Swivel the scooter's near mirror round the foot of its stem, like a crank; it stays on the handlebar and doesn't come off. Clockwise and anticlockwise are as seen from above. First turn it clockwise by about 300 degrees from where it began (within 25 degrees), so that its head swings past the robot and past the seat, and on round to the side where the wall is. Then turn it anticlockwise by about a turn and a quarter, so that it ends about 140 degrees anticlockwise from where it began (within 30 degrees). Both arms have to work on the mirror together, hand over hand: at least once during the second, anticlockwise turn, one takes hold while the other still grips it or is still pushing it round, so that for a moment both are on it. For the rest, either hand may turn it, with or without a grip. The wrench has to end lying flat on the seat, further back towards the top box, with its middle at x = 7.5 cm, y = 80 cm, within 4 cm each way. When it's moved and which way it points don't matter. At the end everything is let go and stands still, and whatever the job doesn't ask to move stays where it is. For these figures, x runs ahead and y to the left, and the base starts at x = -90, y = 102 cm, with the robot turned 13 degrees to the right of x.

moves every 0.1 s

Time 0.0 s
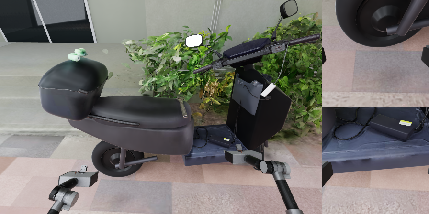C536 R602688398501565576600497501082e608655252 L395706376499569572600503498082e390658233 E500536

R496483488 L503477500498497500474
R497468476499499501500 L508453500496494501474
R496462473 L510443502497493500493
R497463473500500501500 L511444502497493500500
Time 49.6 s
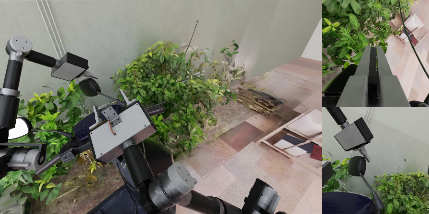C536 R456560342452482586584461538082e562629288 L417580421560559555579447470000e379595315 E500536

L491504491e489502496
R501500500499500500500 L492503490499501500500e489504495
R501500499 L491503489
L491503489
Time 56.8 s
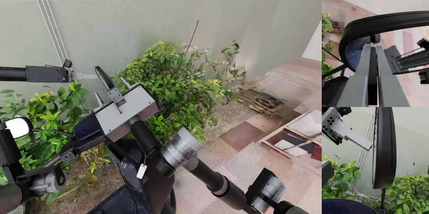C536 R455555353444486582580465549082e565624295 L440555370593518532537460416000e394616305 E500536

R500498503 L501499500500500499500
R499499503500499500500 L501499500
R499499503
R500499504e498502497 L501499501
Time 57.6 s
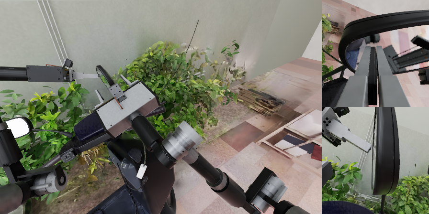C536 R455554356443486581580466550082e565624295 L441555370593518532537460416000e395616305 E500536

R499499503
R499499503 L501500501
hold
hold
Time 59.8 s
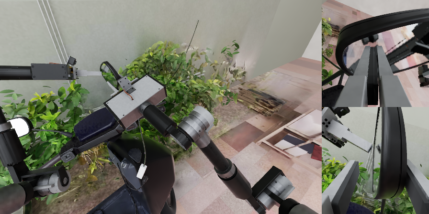C536 R458552359436489576575470559033e570624297 L444553371593516534538460417000e397616305 E500536

R500500500500500500492
R500500499500499500492
R500500499500500500492
R500500499500500500492
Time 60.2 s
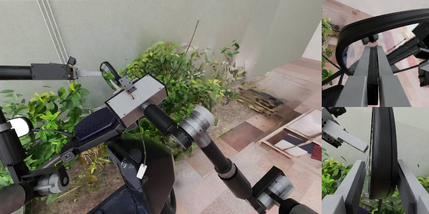C536 R459552360437489577575469558022e570624297 L444553371593516534538460417000e397616305 E500536

R499500499499499500492
R499501499499499500492
R499501499500500500495
R499500499500500500495
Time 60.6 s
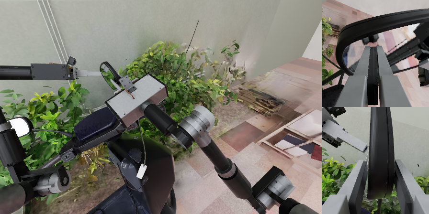C536 R459552360437489577575469558020e570624297 L444553371593516534538460417000e397616305 E500536

R499501499499499500506
R503499503498496501500 L502499502500499499500
R507497506496494502500 L504498503
R510497508496494502500 L506498503
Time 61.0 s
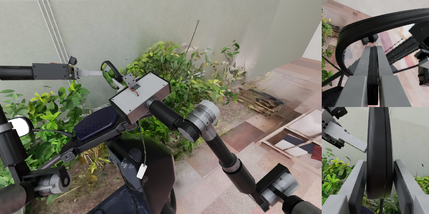C536 R461551361432491573572472564020e574622299 L445552372592515535538459417000e398616305 E500536

R510497508496494502500 L505498503500500499500
R510498509496494502500e510501501 L504498503
R509497510496493502500e508502499 L504498503500499499500
R509498510495493502500 L504498503e496502498
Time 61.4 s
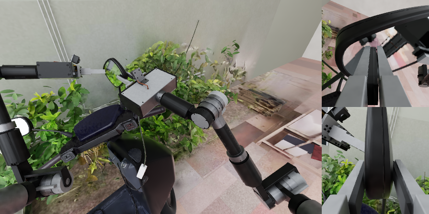C536 R464550364425493565565478573020e579622301 L447551374592514536538458417000e400616305 E500536

R509497509496495502500 L504499502e494502499
R509497511497495501500 L503499502500499500500
R509498511496493501500e506499501 L503499503
R510498512496494502500e501502498 L503499503
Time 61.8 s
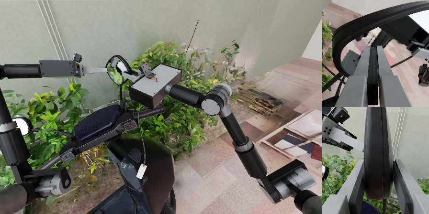C536 R467549368419495558558484580020e584620304 L449550375592513536539459417000e399616305 E500536

R509497510496495502500 L503499503500500499500
R508498511496494501500 L504498504500499499500
R508498513496493502500e501498501 L505498505e496502499
R509498513496494502500e495501498 L506498505500499499500e495502499
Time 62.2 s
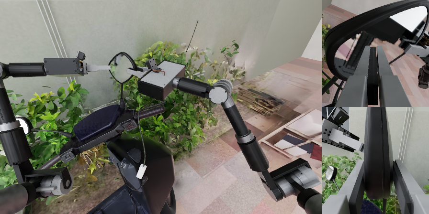C536 R470548373413496550550490586020e586618305 L451549376592511537538458417000e399616305 E500536

R507498511497495502500 L505500504
R507499511497494501500 L505499505500499500500
R507499512496493501500 L505499507
R507499513496494502500e489498500 L506499506500499499500
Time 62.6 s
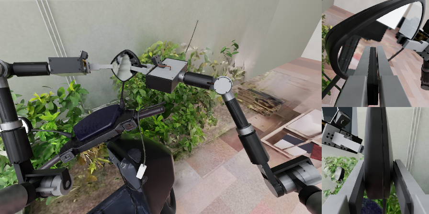C536 R473548377409497541541496591020e587616307 L453549379591511539540458419000e399616306 E500536

R506499512496495502500e484500498 L506498506
R503498506498497501500 L503499503e492501499
R503499506498497501500 L502500503500499500500e490502499
R503500508498496501500e490497501 L502501505
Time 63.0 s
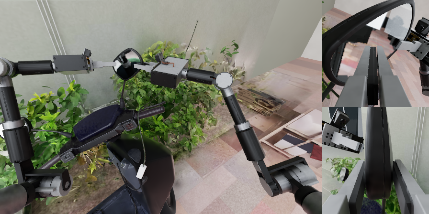C536 R475547381407497536536500593020e583615307 L455547380591510540540458419000e399615306 E500536

R503499508498496501500e487496500 L503500505
R503498507498496501500 L503499504500499500500
R503499507498496501500 L502499504
R503499506498496501500 L502500504
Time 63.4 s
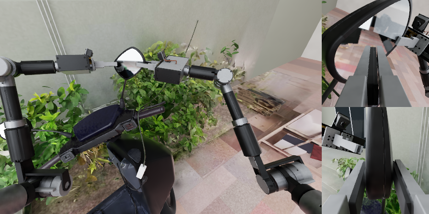C536 R476547384405497531531503595020e580613307 L456548382591510541541458419000e399615306 E500536

R502500505 L502500503
R502500504499498501500e490498499 L502500502499499500500e493501500
R502499504499498501500e488497499 L501500503e492501499
R501499504499498501500 L501501503
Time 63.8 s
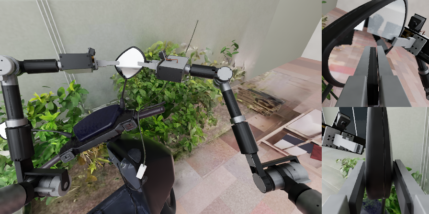C536 R476547386404496528528505596020e577612307 L457547383591510541541457420000e398615306 E500536

R501499504499498501500 L501500502
R501499504499498500500 L501500502
R501500503499498500500 L501500502
R502499503499498501500 L501500502
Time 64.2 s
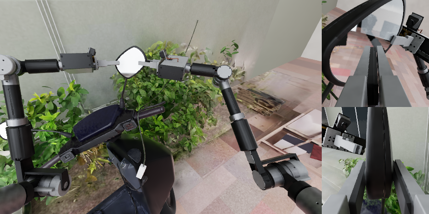C536 R477548388403496525525507597020e576610309 L457548384591510541541457420000e398615306 E500536

R501499503 L501500502
R501500504499499500500e493496500 L501500502500499500500
R501500503499498500500e493496500 L501500502e494501499
R501498503499498501500 L501500502e493500500
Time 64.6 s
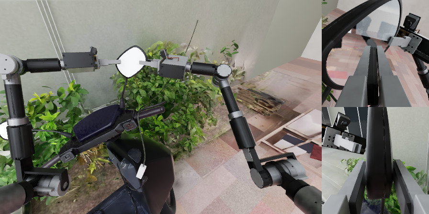C536 R477548389403496523523509597020e575609309 L459547385590510542542457420000e397614307 E500536

R502499503499498501500 L500501502
R501500503 L500500502
R501499503499498501500 L501500502
R501499502
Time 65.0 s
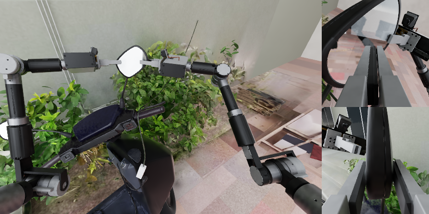C536 R478548391402495520520510597020e574607310 L459547386590510542542457420000e397614307 E500536

hold
hold
hold
hold
R507498499500500500540 L501500505499498501500
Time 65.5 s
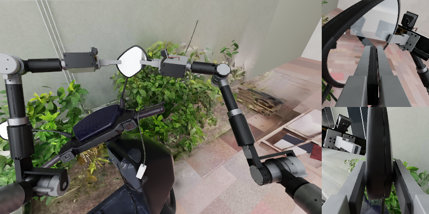C536 R478548391402496520520511598033e574607310 L459548386590511543543457421000e397614307 E500536

R513498499500500499540 L503500509498497501500
R509499500500500500537 L503499506
R509498500500499501521 L503500507499498500500
R513499500 L504500511499497500500
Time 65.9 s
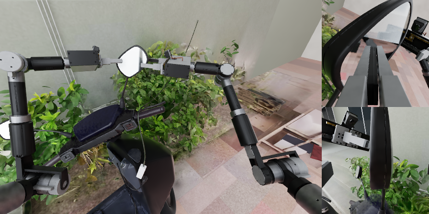C536 R481549390402497519519511598081e576607310 L459548390588512546546456423000e397613308 E500536

R513499500 L504500510499497501500
R513499500499499500500 L503501511498497501500
R514499500e500499500 L503501513498497500500
R514499501500499501500e499500499 L504501513498496500500e496496503
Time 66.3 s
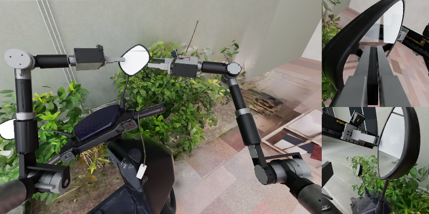C536 R488549391402497518518511598081e579607310 L461548395586514550550454427000e398611309 E500536

R514498500 L503501513498496501500e495496503
R512499500499499500500 L502502511498497502500
R512500500 L501502512498497501500
R512499500500499501500 L501503513498496500500
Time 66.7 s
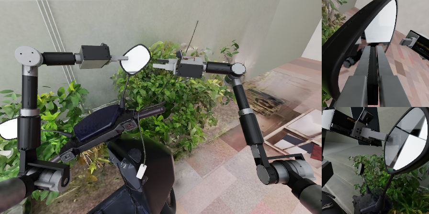C536 R491549391401497517516512598081e580608311 L463548400583516553554453430000e398609310 E500536

R513499500 L501503513498495501500
R512499500 L501503513498496501500e496495503
R511499500499499500500e497499500 L500502511498497500500e494495503
R509499500e496499499 L498504511498496501500
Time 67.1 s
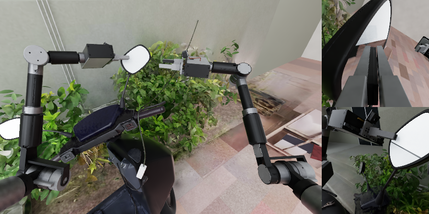C536 R497550391401497516515513598081e581608311 L462550405580518558558451435000e398608311 E500536

R507497499 L498504513497496501500
R507498498 L498504513497496501500
R508499499 L498504513498496501500
R507499499 L498504511498496501500
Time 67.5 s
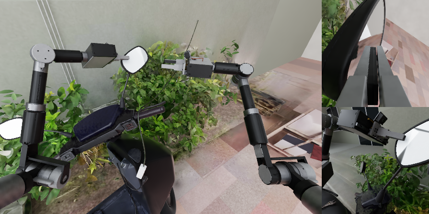C536 R499550390401497515515514598081e582608310 L461552411575522562564450441000e398606312 E500536

R506499499 L497504510498497501500
R506498499 L496504511498497501500e493495502
R505498499 L495505512498496501500e493495502
R505499499e496501498 L495506512498496501500
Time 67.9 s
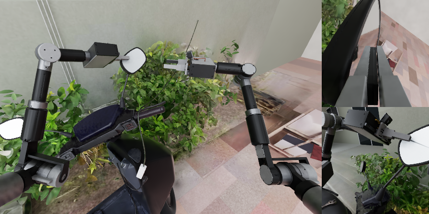C536 R502550390401497516515514598081e583609310 L460554417571525565567449447000e397604313 E500536

R505499499e495501498 L496505510498497501500
R504498499 L495505509497498501500
R504498499 L493506510496498502500
R504498499 L492506510496497502500
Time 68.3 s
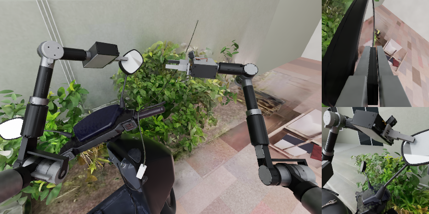C536 R503550390401497515515514598081e582609310 L457556421568530567570448452000e396602314 E500536

R504499499 L493506510496497502500
R504499500 L494505508497498502500
R504498500 L493505508497498501500
R504498499 L491506508497498501500
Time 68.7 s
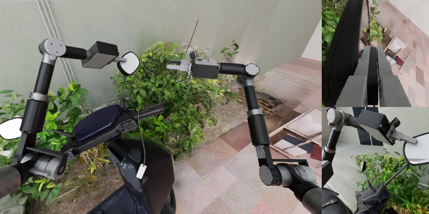C536 R504550390401497515515514598081e582609310 L454559425565535567573447457000e395599316 E500536

R504499499 L491506508497498502500
R504499499 L491507508497498502500
R503499499 L492506507497499501500
R503498500e495500499 L491506506497499501500
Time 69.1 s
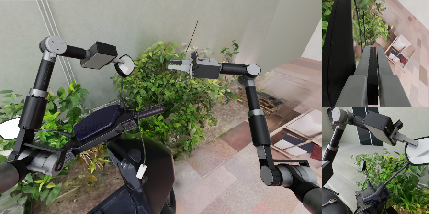C536 R506550390401497516515514598081e583609310 L451562428563540567575447461000e394596317 E500536

R503498500e495500499 L489506505497499501500
R503497499 L489507505497499501500
R503499499 L489507506498499502500
R503499499 L490505505498499501500
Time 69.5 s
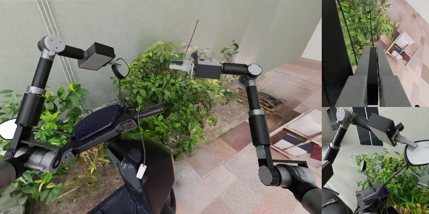C536 R506550389401497515515514598081e582609310 L447565430561544566577447464000e392594317 E500536

R502499499 L490506503498499501500
R502498500 L489507503498499501500
R503498500 L488507503497499501500
R503499499 L488507503
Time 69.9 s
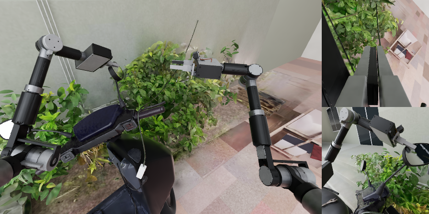C536 R507550389401497515515514598081e582610310 L442568431560547565578447467000e390593318 E500536

R502499499 L490506503498500501500
R501498500 L489506501
R501498500 L488506500498500501500
L487507500497500501500
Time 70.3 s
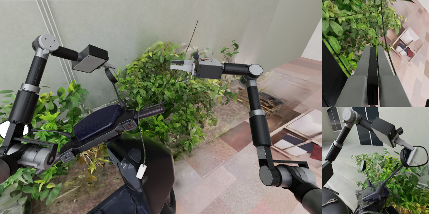C536 R507550389401497515515514598081e582610310 L437571431559550563579447468000e387592318 E500536

L488507500
Re494500499 L489506500498499501500
Re494500499 L489506498
L488505497498500501500
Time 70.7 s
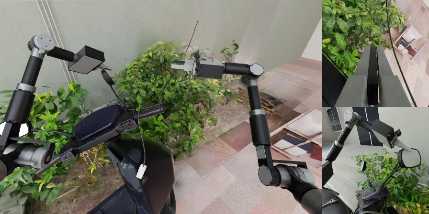C536 R508550389401497515515514598081e582609310 L433573431558552562579447470000e385592317 E500536

L487506497
L488506498498500501500
L489507498
L489505496498501500500
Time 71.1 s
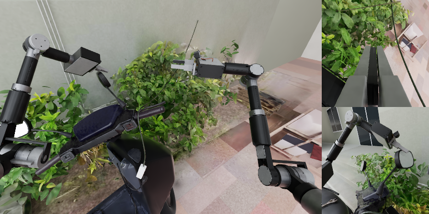C536 R508550389401497516515514598081e581609309 L428575430558555560580447471000e382592317 E500536

L488506494
L488505495499500501500
L488506495498501501500
L490505495
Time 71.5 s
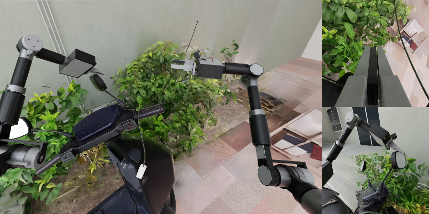C536 R508550389401497516515514598081e581609309 L423577427559556558580447471000e379592316 E500536

L490505494498500501500
L489505492
L489505492499501501500
L489506492498501501500
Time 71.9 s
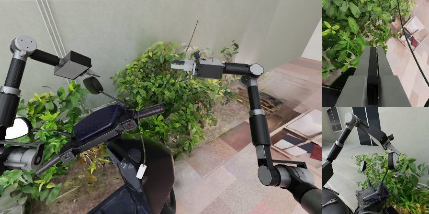C536 R508550389401497515515514598081e581609309 L419579424559558556580447471000e376593315 E500536

L490504493
L491504492499501500500
L491504491
Re495500499 L490504490498500501500
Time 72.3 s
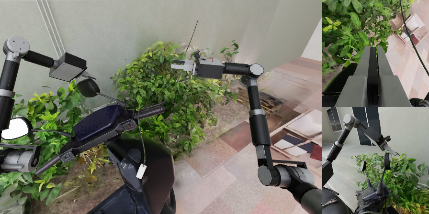C536 R508550389401497516515514598081e581609309 L415580420559559554580447471000e374595313 E500536

Re494500499 L491504489
L492503492
L493503491499501500500
L493502488
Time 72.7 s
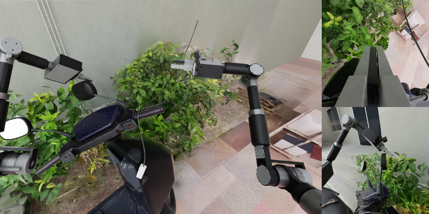C536 R508550389401496515515514598081e580609309 L412581416560560553580447471000e372597312 E500536

L492502488
L493503489
L494502490
L495502489500501500500
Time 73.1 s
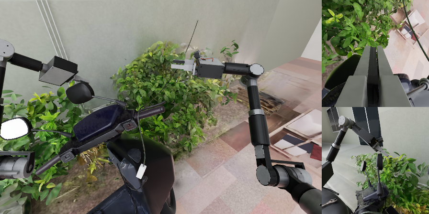C536 R508550389401497516515514598081e580609309 L410581411560560553579447471000e369600310 E500536

L495501488500502500500
L494501487
L495501487500502500500
L496501489
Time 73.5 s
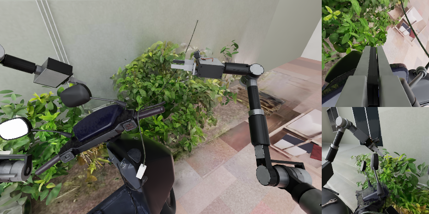C536 R508550389401497516515514598081e580609309 L408581405561560551578447468000e368602308 E500536

L496500489501501500500
L497500487501502500500
L498500486501503500500
L498499487
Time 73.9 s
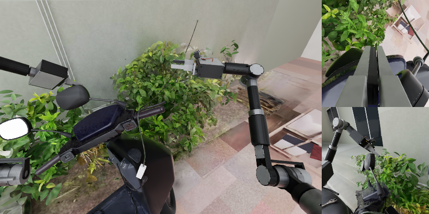C536 R508550389401497516515514598081e580609309 L406580400563559551578447465000e366604306 E500536

L498499489501502500500
L496496496
L495494502
L495492503500499500500
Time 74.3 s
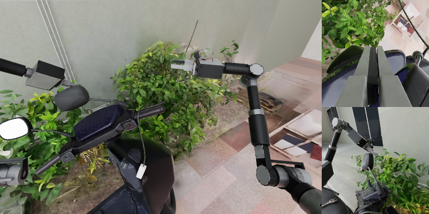C536 R508550389401497516515514598081e580609309 L405580398564559549577448464000e365604306 E500536

L496492503
L496493503
L497496502
L498496501
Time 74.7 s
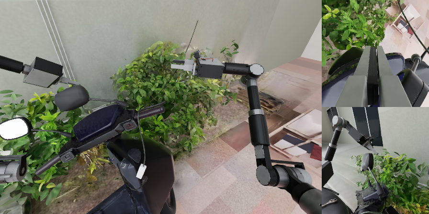C536 R508550389401497516515514598081e580609309 L403577399563559550577447464000e364602307 E500536

L497495501
L497495502
L498495502
L498496501
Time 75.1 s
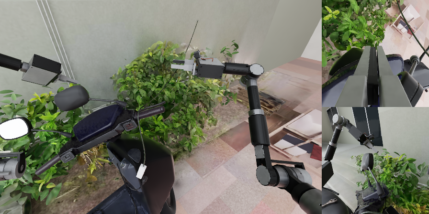C536 R508550389401497516515514598081e580609309 L402575400563559550577447464000e364600307 E500536

L498496501
L498497501
L498497500
L498497500
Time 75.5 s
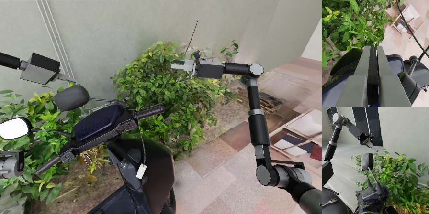C536 R508550389401497516515514598081e580609309 L402574400563559550577447464000e363598308 E500536

L498497501
L498497501
L499497501
L499497501
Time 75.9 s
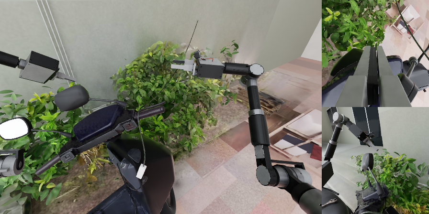C536 R508550389401497516515514598081e580609309 L401573401563559550577447464000e363597308 E500536

L498497501
L498497501e494495499
L498497501e494495499
L498498500
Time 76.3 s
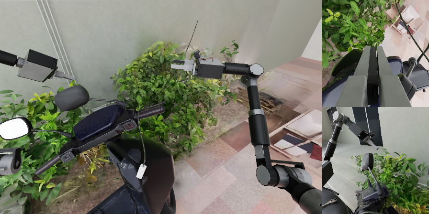C536 R508550389401497516515514598081e580609309 L400572401563559550577447464000e361596308 E500536

hold
hold
hold
hold
L498493500499500500540
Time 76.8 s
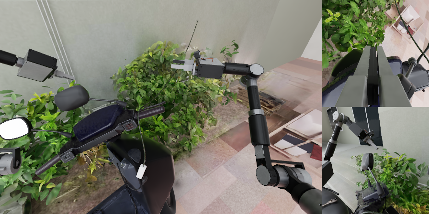C536 R508550389401497516515514598081e580609309 L400571401563559550577447465012e361595308 E500536

L496486499499500500540
L494477499500499500540
L492473498500499500540
L492471498501500500522
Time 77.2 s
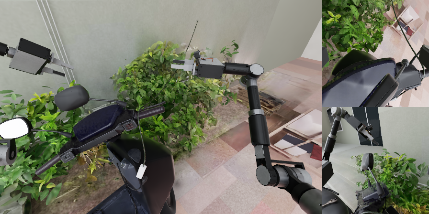C536 R508550389401497516515514598081e580609309 L397561400563559550577447465079e360588311 E500536

L492471499501500500505
L493476499
L495481499
L498490499
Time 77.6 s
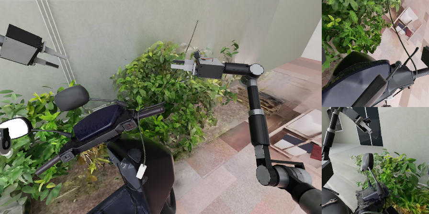C536 R508550389401497516515514598081e580609309 L395553400563559550577447465082e358581312 E500536

L500497499
L500500500e496498498
Le495498498
hold
